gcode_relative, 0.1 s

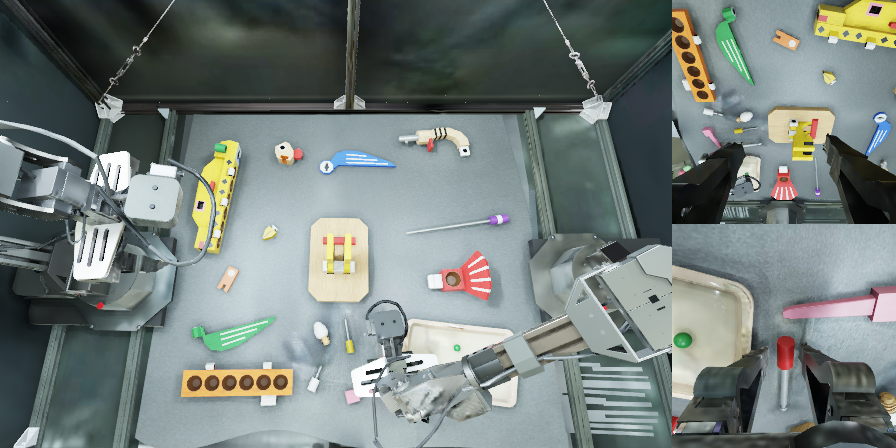R -160 -68 13, 22 2 -97, -17 99 -1, 26. L 3 271 315, 0 -30 -95, 100 1 -1, 59. Camera -146 29 828, 32 1 -95, 1 -100 0

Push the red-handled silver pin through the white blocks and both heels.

T1 G91 G1 X0.4 Y-0.3 Z-0.7 A0.0 B0.0 C0.0 S22.8
T2 G91 G1 X0.0 Y0.0 Z0.0 A0.0 B0.0 C0.0 S60.2
